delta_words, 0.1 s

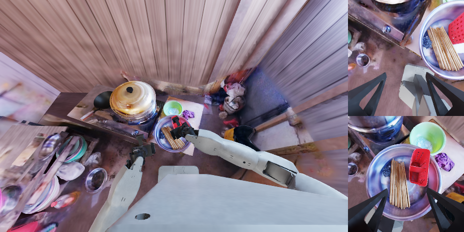R 26 695 254, -28 86 43, 85 1 53, 89. L -192 687 118, -9 92 38, 97 1 22, 89. Base. Head 0 62. Camera 895, 0 88 47, 100 0 0

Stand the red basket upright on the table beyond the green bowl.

R right 0 open 1 L right 0 B510498500
